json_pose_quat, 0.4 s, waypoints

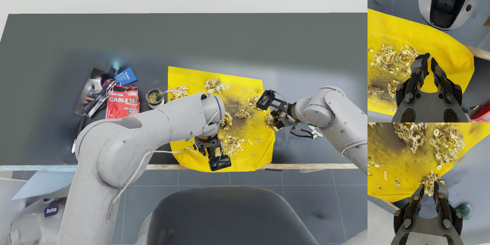R 461 -316 28, 16 21 -96, 80 -60 0, 23. L 336 -52 11, -33 -10 -94, -28 96 0, 3. Camera 185 32 847, 31 0 -95, 0 -100 0
{"right": {"position": [0.461, -0.316, 0.028], "rotation": [0.058, -0.887, -0.443, -0.120], "gripper": 0.023}, "left": {"position": [0.336, -0.052, 0.011], "rotation": [0.171, 0.139, -0.975, 0.026], "gripper": 0.003}}

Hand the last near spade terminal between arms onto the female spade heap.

{"right": {"rotation": [0.058, -0.887, -0.443, -0.121], "gripper": 0.024}, "left": {"position": [0.335, -0.051, 0.037], "rotation": [0.171, 0.138, -0.975, 0.026], "gripper": 0.000}}
